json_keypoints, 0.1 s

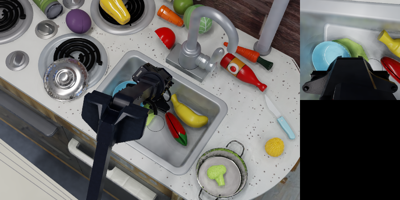R 330 121 31, 2 25 -97, 15 -96 -24, 29. Camera -22 -142 953, 36 25 -90, 57 -82 0
{"arm": {"points": [327.8, 91.4, 147.2, 326.5, 144.8, 37.0, 333.7, 97.6, 25.0]}}

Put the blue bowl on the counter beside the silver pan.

{"arm": {"points": [327.7, 91.4, 147.0, 328.6, 130.7, 33.2, 331.5, 111.6, 28.4]}}
